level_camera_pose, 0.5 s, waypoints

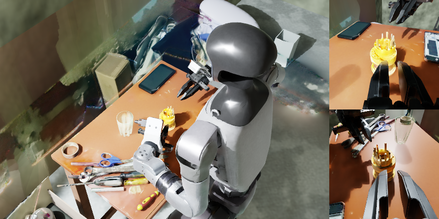R 47 965 900, -74 34 -57, -61 1 79, 13. L -9 981 790, 36 22 91, 93 0 -37, 12. Camera 1049, -1 75 66, 100 1 0
R512741475426534443439501579013 L498745448536522591593500463012

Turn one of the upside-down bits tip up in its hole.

R506735465458584465436500577012
